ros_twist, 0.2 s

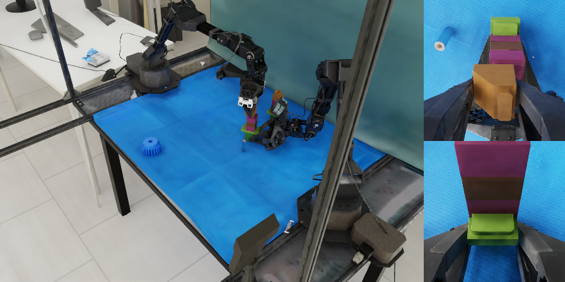R 76 -59 18, -44 80 -42, 88 48 -1, 31. L 60 -53 134, -1 -1 -100, 87 49 -2, 31. Camera -711 -804 891, 48 60 -64, 78 -63 0

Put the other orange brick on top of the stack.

right_twist: {linear: {x: 0.000, y: 0.000, z: 0.000}, angular: {x: 0.00, y: 0.00, z: 0.00}}
right_gripper: {position: 0.016}
left_twist: {linear: {x: 0.002, y: 0.000, z: -0.001}, angular: {x: 0.00, y: 0.00, z: 0.00}}
left_gripper: {position: 0.016}
